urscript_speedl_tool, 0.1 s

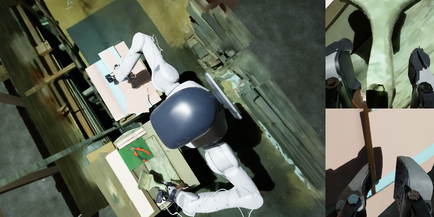R -391 1257 564, -37 74 56, -41 -67 62, 24. L -6 1117 -352, -67 73 13, 21 1 98, 55. Camera 1297, 0 99 17, 100 0 0

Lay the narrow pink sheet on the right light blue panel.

speedl(in_tool([-0.002, -0.017, -0.029, 0.00, 0.00, 0.00]), a=5) # right
rq_move(204) # right
speedl(in_tool([0.052, 0.081, 0.058, -0.09, 0.02, 0.12]), a=5) # left
rq_move(225) # left
